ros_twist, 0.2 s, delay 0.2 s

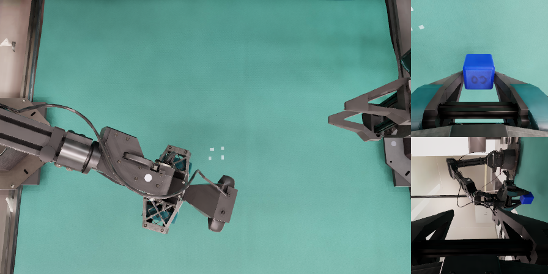R -7 -189 266, 0 100 1, -1 1 -100, 62. L -109 90 66, 0 1 -100, -96 27 1, 40. Camera -164 14 792, 22 1 -97, 1 -100 -1

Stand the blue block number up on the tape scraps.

right_twist: {linear: {x: 0.000, y: 0.000, z: 0.000}, angular: {x: 0.00, y: 0.00, z: 0.00}}
right_gripper: {position: 0.063}
left_twist: {linear: {x: 0.137, y: -0.132, z: -0.060}, angular: {x: 0.00, y: 0.02, z: 0.31}}
left_gripper: {position: 0.000}
